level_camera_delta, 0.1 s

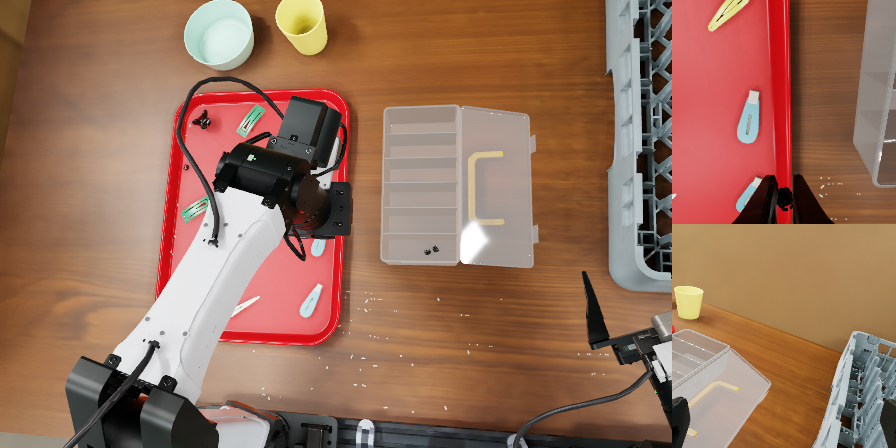R 201 663 77, -29 2 96, 93 -22 29, 94. L -156 747 161, 2 100 5, 100 -2 -6, 10. Camera 869, -18 96 20, 98 18 0

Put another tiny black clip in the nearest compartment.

R500500500 L542496483504497496497
